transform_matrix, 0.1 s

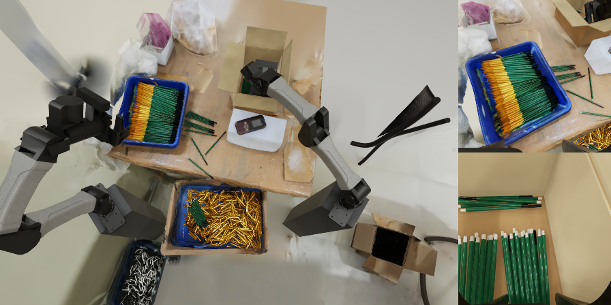R 493 -176 34, 60 -28 -75, -31 -95 11, 59. L 212 354 265, 63 -40 -66, -54 -84 0, 74. Camera -164 3 1000, 36 -1 -93, -2 -100 1
right matrix: 0.741 -0.309 0.596 0.493 -0.169 -0.945 -0.280 -0.176 0.650 0.107 -0.752 0.034; gripper: 0.059
left matrix: 0.557 -0.538 0.633 0.212 -0.359 -0.843 -0.401 0.354 0.749 -0.004 -0.663 0.265; gripper: 0.074

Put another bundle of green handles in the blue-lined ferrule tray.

right matrix: 0.742 -0.306 0.596 0.493 -0.170 -0.947 -0.274 -0.174 0.648 0.102 -0.755 0.021; gripper: 0.061
left matrix: 0.555 -0.539 0.634 0.212 -0.359 -0.842 -0.402 0.354 0.750 -0.005 -0.661 0.265
